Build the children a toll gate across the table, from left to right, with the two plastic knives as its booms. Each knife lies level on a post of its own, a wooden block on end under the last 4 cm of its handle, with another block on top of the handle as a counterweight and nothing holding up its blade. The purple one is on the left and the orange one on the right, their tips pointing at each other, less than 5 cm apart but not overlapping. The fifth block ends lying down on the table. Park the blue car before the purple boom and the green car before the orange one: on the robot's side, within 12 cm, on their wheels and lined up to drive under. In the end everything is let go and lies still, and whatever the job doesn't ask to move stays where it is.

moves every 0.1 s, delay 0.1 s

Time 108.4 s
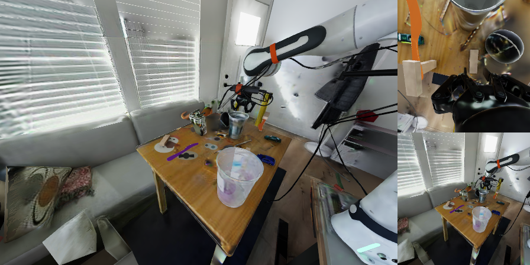C532 R561581420494599486412501547048e632489332

hold
hold
R501499499
R501498499
R501497499
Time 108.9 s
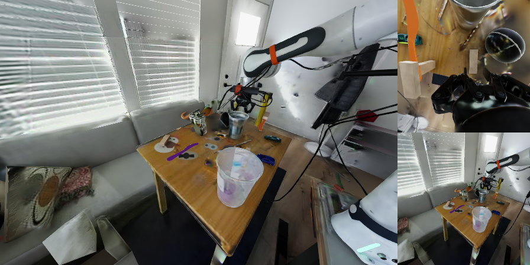C532 R561582420494599487412501548048e632488332

R501497498
R501498498
hold
hold
hold
hold
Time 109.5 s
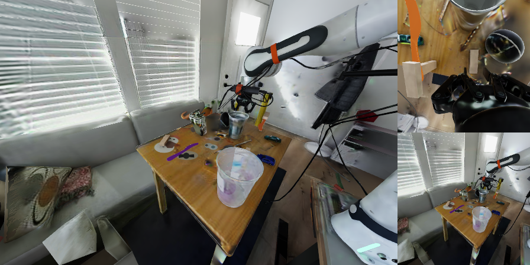C532 R562582420494599487412500548048e632488331

hold
R499508500
R498514500
R497518500
R496519500
R496517501
R497515503
R497514504
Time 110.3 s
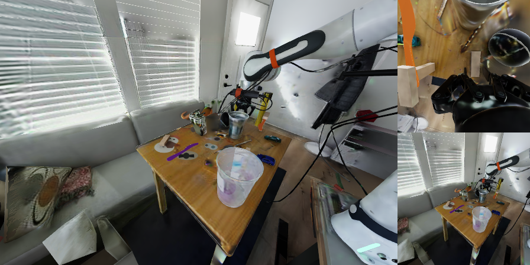C532 R562586419494599487412500547048e632488332

R497514504
R497514504
R497512504
R497509504
R496506504
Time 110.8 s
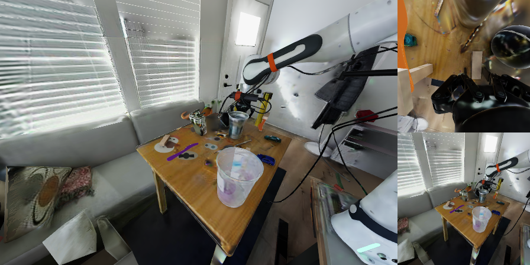C532 R562590419494599487412501548048e631489332

R496504504
R496503504
R497503504
R497502503
R498501503
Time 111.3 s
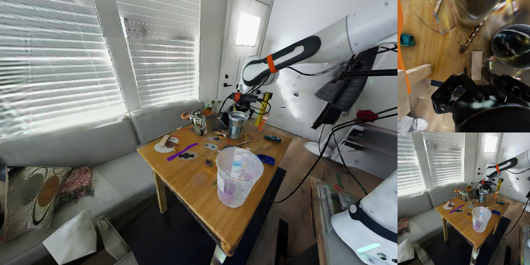C532 R561591419494599487412500548048e631489333

R498499503
R499498503
R499498502
hold
hold
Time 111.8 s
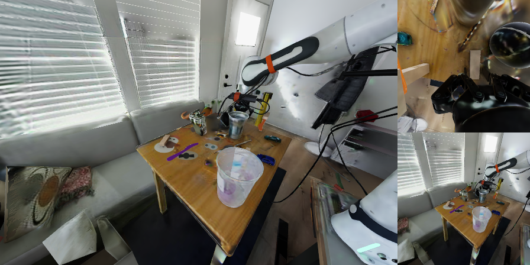C532 R561591420493599488412500548048e631489334

R501500498
R502500498
R502500498
R502500498
R502500498
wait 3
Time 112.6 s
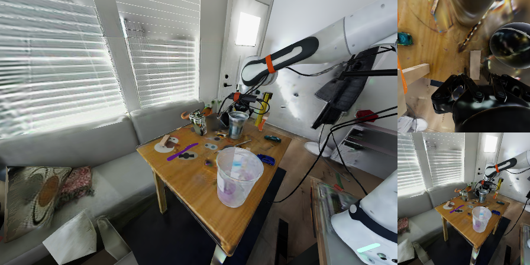C532 R561591420494599487412500548048e631490334

hold
R501500500501499500460
R501500500501499500460
R501500500501499500460
R501500500501499500466
R501500500501500500475
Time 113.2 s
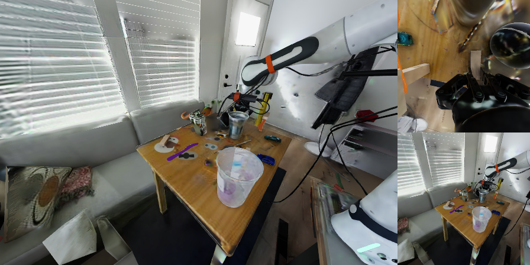C532 R561591420494599487412500547025e631490334

R501500500501500500476
R501500500501500500476
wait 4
R501490500
R501481500
R501463500
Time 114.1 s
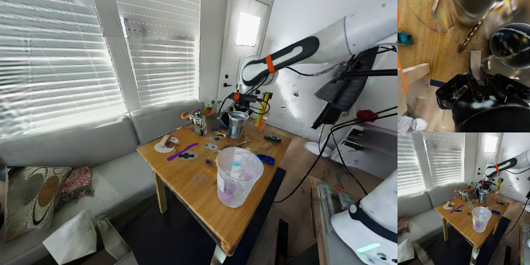C532 R561591420493599488412500547025e631489333

R501449499
R501434497
R501424496498502499490
R500421491498504499490
R499421488498506499490
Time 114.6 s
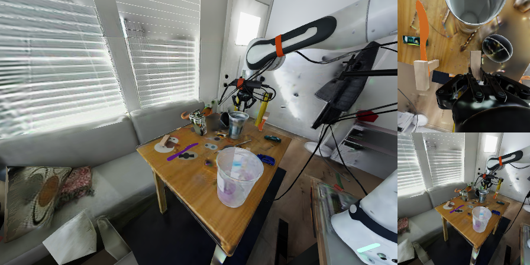C532 R561571419493599489412499547025e633486328

R485434476498507499490
R472447465497507500490
R462471461497506500490
R457489461496506500490
R457501464496506500490
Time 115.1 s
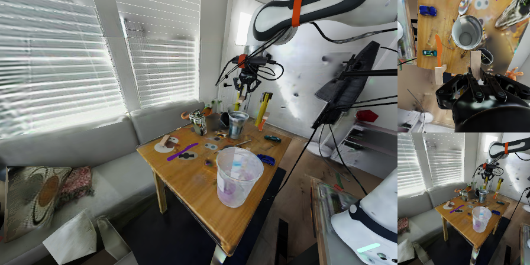C532 R555549410493599491414498551025e635484321

R469504475496505500490
R470507476496505500490
R467508476497505500490
R461510473497505500490
R466509478497505501490
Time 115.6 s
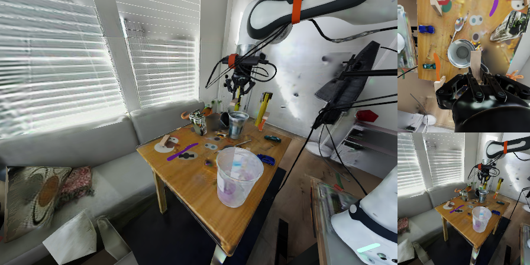C532 R544550399493599490416500554025e633484320

R465509478498505501490
R464510478498505501490
R460510474498505501490
R467509479498505501490
R466509478498505500490
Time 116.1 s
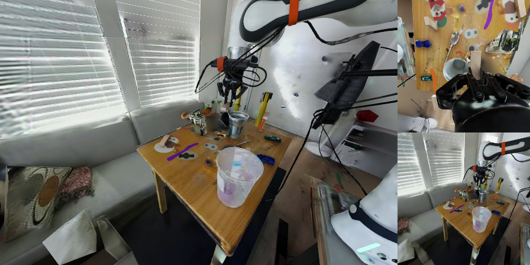C532 R533552389493599490418499557025e630484319

R464510478498505500490
R460510475498505500490
R466509481498505500490
R466510480499505500490
R465511480499505500490
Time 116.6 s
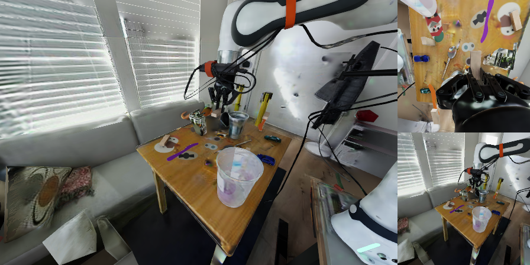C532 R522555379492599489420500559025e627485319

R461513477499505500490
R468511483499504500490
R468514481499504499490
R467516481500505499490
R464519477500506500490
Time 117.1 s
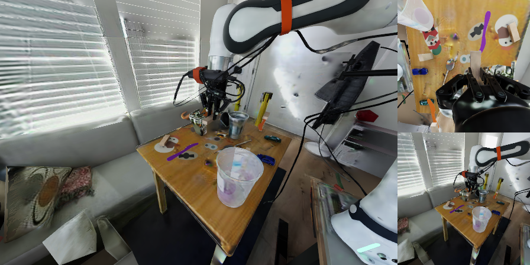C532 R513560370491599489421500562025e623486319

R470516482500505500490
R470518480499505500490
R471521479499505499490
R469524475499505499490
R474520481499504499490
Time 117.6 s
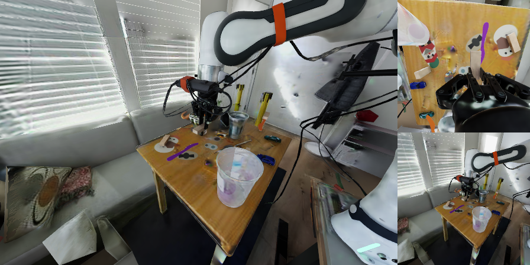C532 R503566361491599490424500565025e619488319

R473521479499504500490
R472522478500505500490
R470523476500505500490
R474520479500505500490
R476519481499505499490
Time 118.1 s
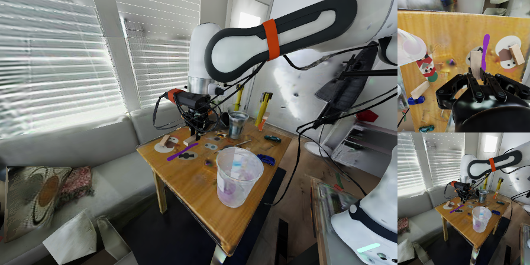C532 R495573351491599490425499567025e614490319

R479516486499505500490
R480513489499504500490
R481511490499504500490
R483510491499504500490
R484508493499503500490
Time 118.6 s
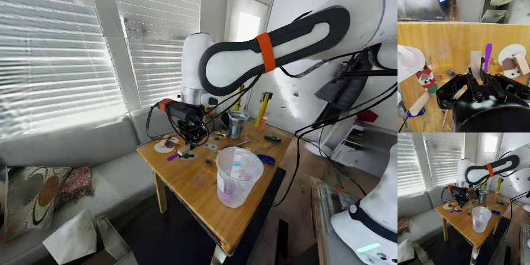C532 R491579345490599491427500568025e611492319

R484507494499503500490
R484506495499503500490
R484506495499503500490
R484506495499503500490
R486505497499503500490
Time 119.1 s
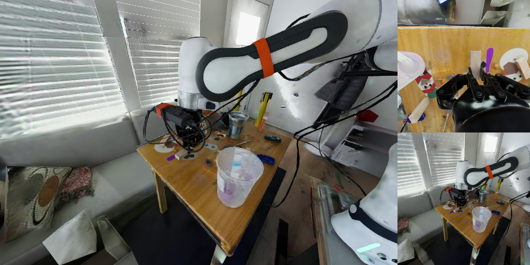C532 R489581342490599491427499569025e609493318

R487503499499503500490
R488502501499503500490
R489501502499503500490
R489501502499503500490
R489502501
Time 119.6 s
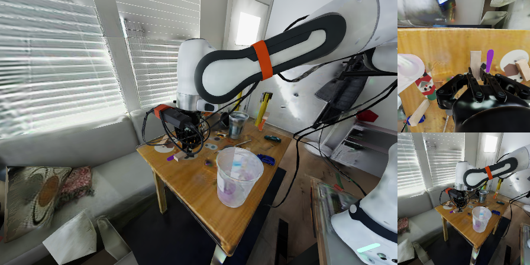C532 R488581341490599491428499569025e609493318

R491502501
R494502501
R497501501
hold
R503498501
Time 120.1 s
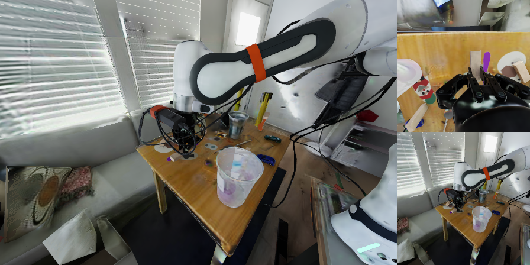C532 R484582342489599490430499571025e606495320

R504498500
R504498499
R504499499
R503499499
R503499499
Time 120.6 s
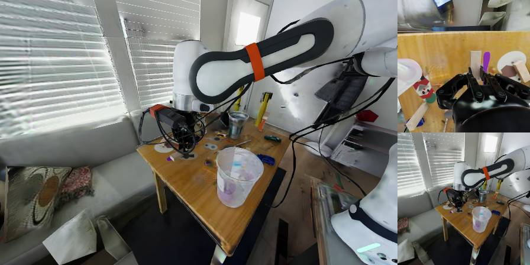C532 R484582342490599490430500571025e606496320

R503499500
R502499500
R489502504
R478504507
R472505508
R467509508
R467513506
R469514505
R474512504
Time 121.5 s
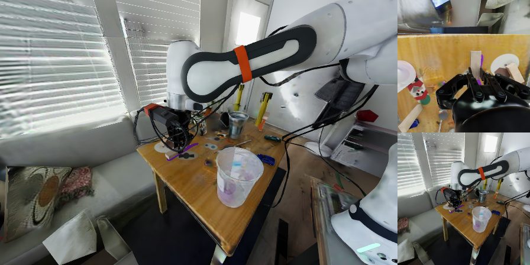C532 R478583344490599490429500571025e601500322

R480512503
R485512502
R489513502
R491512501
R492513501
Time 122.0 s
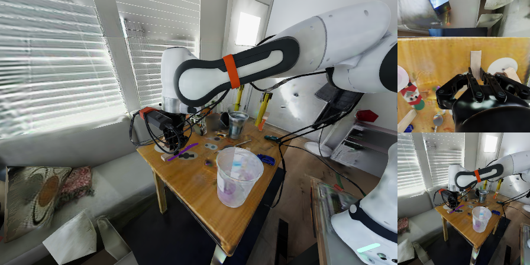C532 R475586345490599489429501571025e597504324

R492513501
R492512501
R492510501
R492508501
R491507501
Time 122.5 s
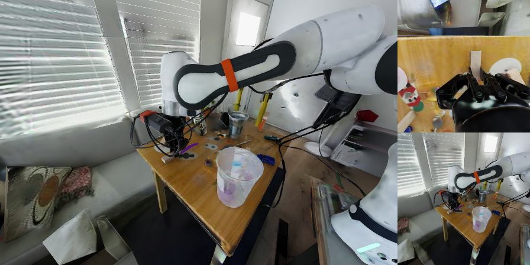C532 R475588345491599489429502571025e596505324

R491506501
R491506501
R492505501
R494504500
R496502501
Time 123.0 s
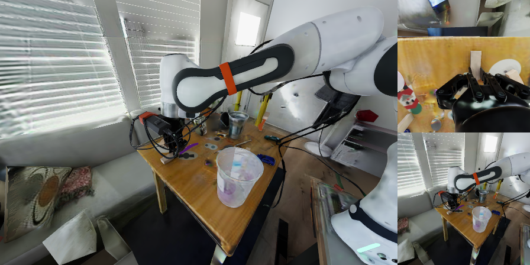C532 R473590345491599490429500571025e595506324

R498500501
hold
hold
hold
hold
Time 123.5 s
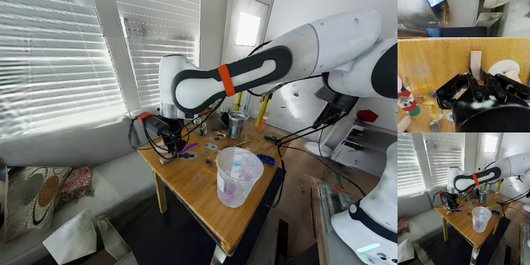C532 R472590346490599490430500571025e595506324

hold
R501500499500500500520
R501500499500500500520
R501500499500500500520
R501500499500500500511
hold
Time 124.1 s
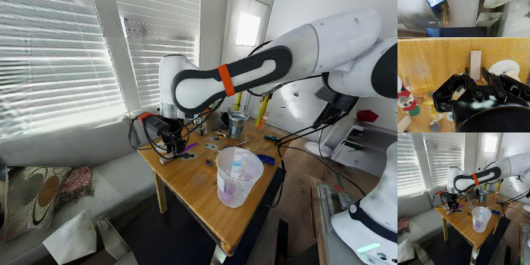C532 R472590346490599490430500571043e595506324

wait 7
R502492500
R502484501
R512484510503500496500
R519486517505500494500
R522490520506500493500
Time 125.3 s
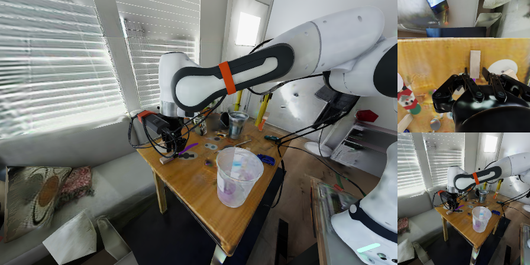C532 R473588346490599491430499571044e595506323

R522497520506500493500
R520503517506500493500
R519506514505500493500
R517506511505500494500
R514504507504500495500
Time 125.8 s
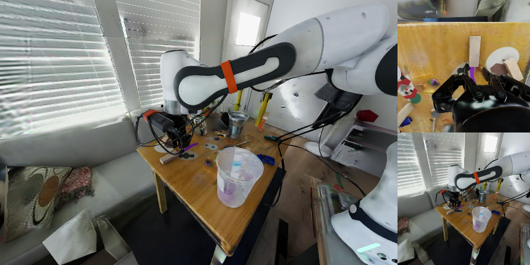C532 R478588352496600497430499571044e596505323

R511505505503500496500
R510506503502500497500
R509507503501499497500
R508509503
R506508503
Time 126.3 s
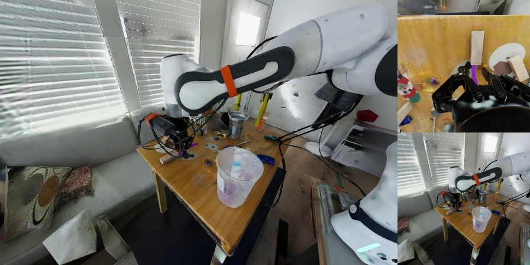C532 R480591353499600499430500571044e596505323

R504505503
R503503504
R502502504
R502502504
R502502504
R501501503
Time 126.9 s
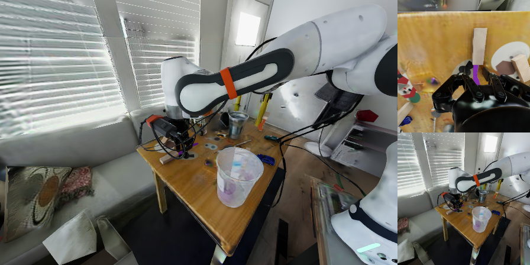C532 R481592353500600499430501571044e596505323

R501501502
hold
hold
hold
hold
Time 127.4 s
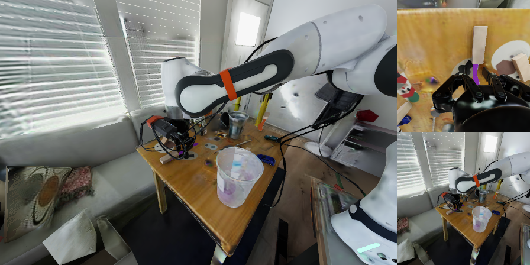C532 R482592354500600500429500571044e596505323

R500499500500500500460
R500499500500500500460
R500499500500500500460
R500500500500500500469
R500500500500500500479
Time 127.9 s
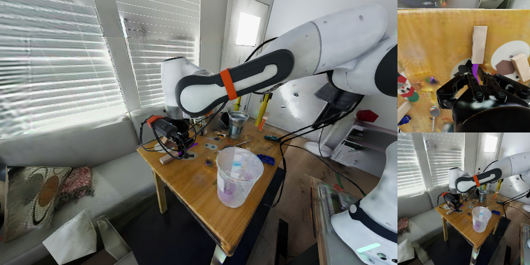C532 R481592354500600500429500571018e596505323

R500501500500501500487
R500501500500501500487
R500501500500501500487
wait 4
R500494500
R500487500
R504474499
R508461498500499500490
R522447496
R535439494499496499490
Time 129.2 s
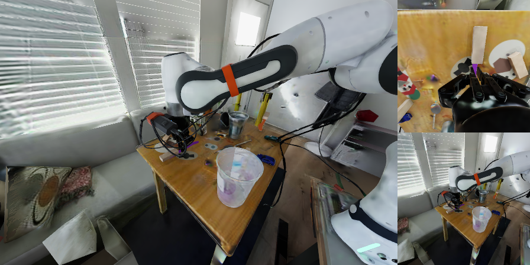C532 R482588354499600501429499571013e598503322

R548437492499495499490
R559440489498494499490
R567446488497494499490
R573452487496494499490
R571463488496494499490
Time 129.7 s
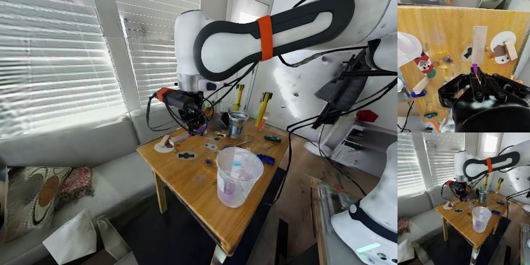C532 R495567354499600503426497568013e611492317

R567471489497495499490
R561478489497495499490
R559483488497495499490
R558485488497495499490
R556486489497495499490
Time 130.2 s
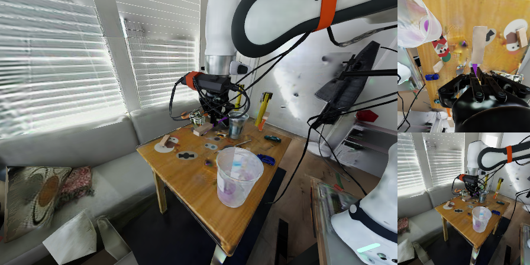C532 R516557354500600503423498564013e628483309

R557487489497495500490
R557488489496495500490
R556489489497495500490
R554500487497495500490
R551510484497494500490
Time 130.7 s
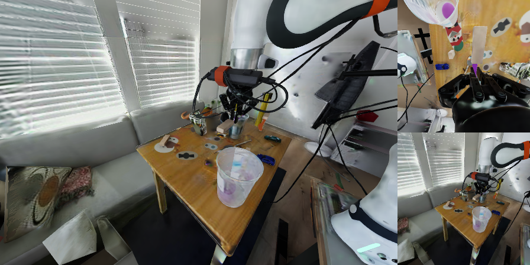C532 R534554353501600503421499561013e643479302

R546518483497495501490
R534524484498495502490
R523524487498496502490
R515523488498496502490
R509519490498497502490
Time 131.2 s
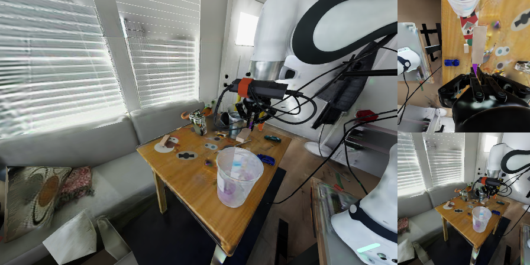C532 R548561350502600502419501558013e653479296

R505513492498497502490
R503509493498497502490
R501506494498498502490
R500505495498498502490
R499505495498498502490
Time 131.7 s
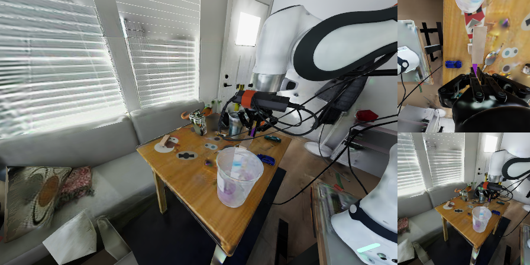C532 R550568349502600501418501557013e655479295

R499505495499498502490
R499505495499498502490
R499502495498498502490
R498499495498498502490
R498496496498498502490
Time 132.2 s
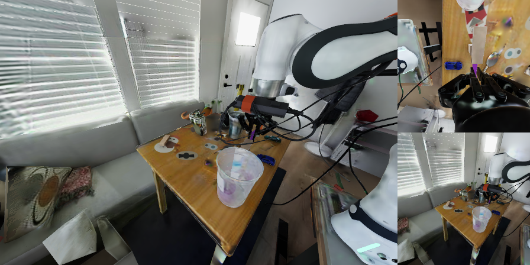C532 R551571348502600501418501557013e655479294

R497495496
R498495496
R498495496
R498495497
R499496499
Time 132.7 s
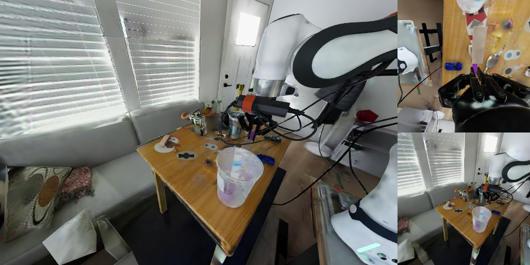C532 R550571348500600500417500556013e655479294

R500498499
hold
hold
hold
hold
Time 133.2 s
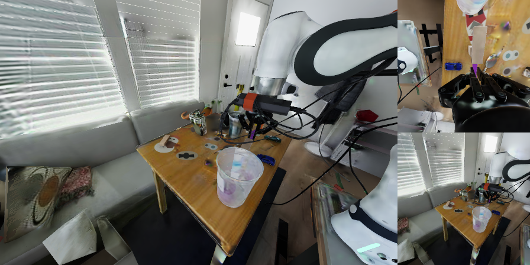C532 R550570347499600500417500555013e656479293

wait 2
R503503499
R505505498
R505505498
R505506498
R504506499
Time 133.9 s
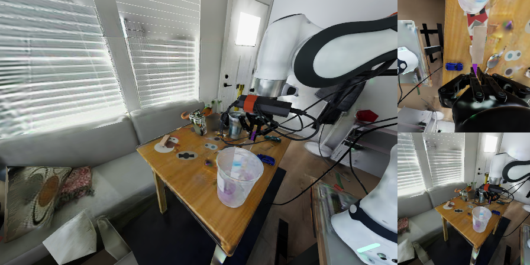C532 R551571347500600500417501555013e656479293

R503506499
R501505500
R500503501
R499502501
hold
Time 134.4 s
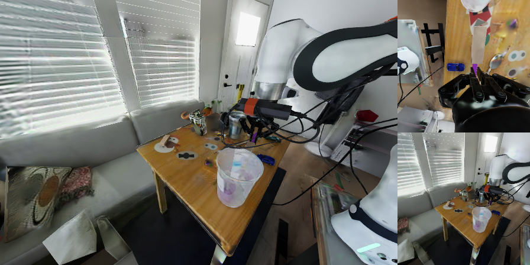C532 R552573347502600499417502555013e656479293

hold
hold
hold
hold
hold
hold
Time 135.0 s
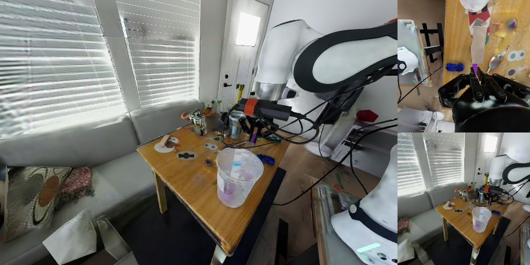C532 R552573347500600500417500555013e656479293

hold
hold
hold
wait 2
R499500500500500500537
R499500500500500500537
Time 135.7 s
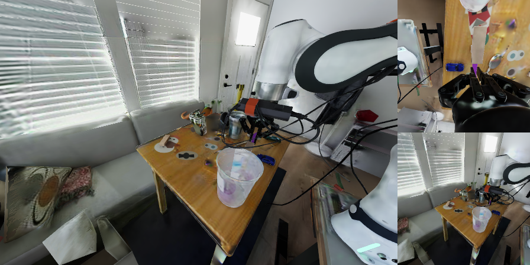C532 R552573347500600500417500555014e656479293

R500500500500500500536
R500500500500500499526
R500500500500500499517
R500500500500500499509
hold
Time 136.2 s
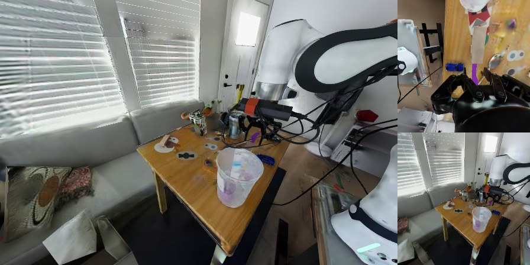C532 R552573347500600500417500555050e656479293

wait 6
R500490500
R499480500
R499464501
R500451501
R509441504
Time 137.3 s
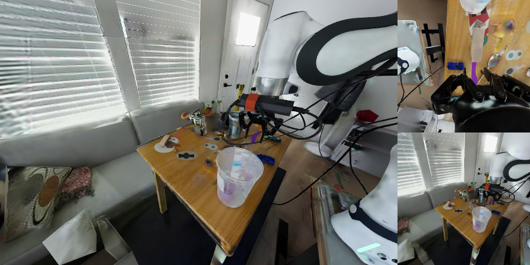C532 R552568347501600499417501555051e657479293

R518437508
R531440514
R541445520
R548451524
R552456525
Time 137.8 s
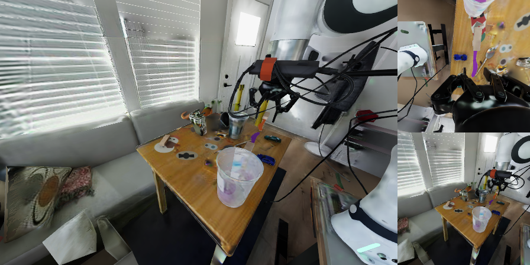C532 R559548349501600499417501556051e662480289

R538470519
R524483512
R511493507
R506499506
R504500506
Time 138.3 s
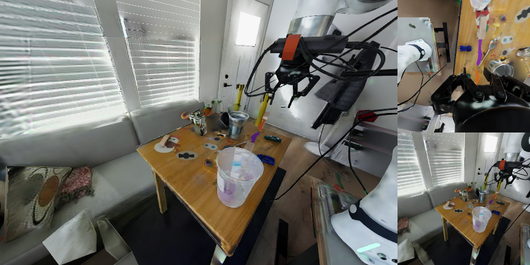C532 R569538353499600499417500556051e668482286

R504500506
R504500505
R503500504
R502500503
hold
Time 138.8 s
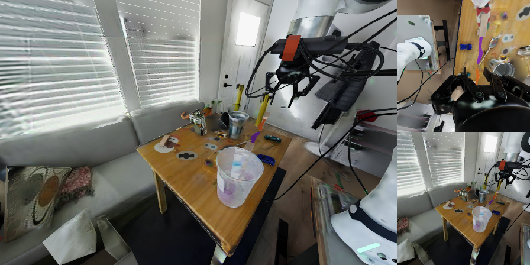C532 R570538354501600500417501555051e668482286

hold
hold
hold
hold
hold
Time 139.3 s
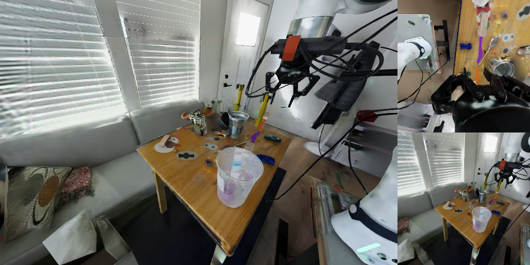C532 R571538354501600500417501555051e668482286

hold
hold
hold
hold
hold
